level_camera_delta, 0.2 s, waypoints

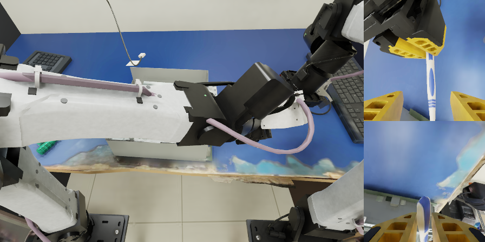R 237 407 342, -32 94 -5, 23 3 -97, 12. L 172 370 302, 57 58 58, 19 59 -78, 44. Camera 551, -1 79 61, 100 1 0

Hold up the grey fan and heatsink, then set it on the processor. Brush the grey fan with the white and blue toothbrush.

R500500500500500500488 L500510499498502500501
